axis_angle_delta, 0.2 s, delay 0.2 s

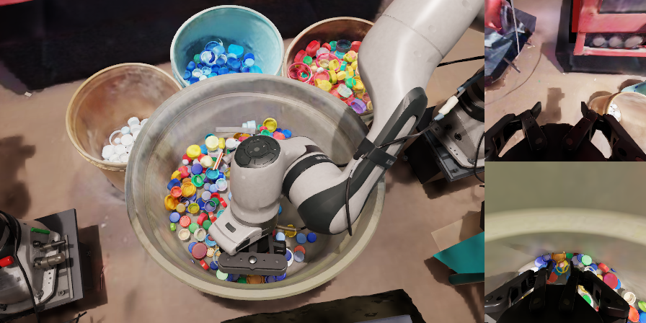R -227 91 321, -36 12 -93, 34 94 -1, 43. L 348 691 596, 48 3 -88, 2 -100 -3, 89. Camera -312 135 1101, 40 -12 -91, -29 -96 0

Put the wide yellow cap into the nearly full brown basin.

right position: 0.2 0.2 -0.3; rotation: 0.24 -0.95 -0.18 0.3; gripper: 4.3
left gripper: 8.9
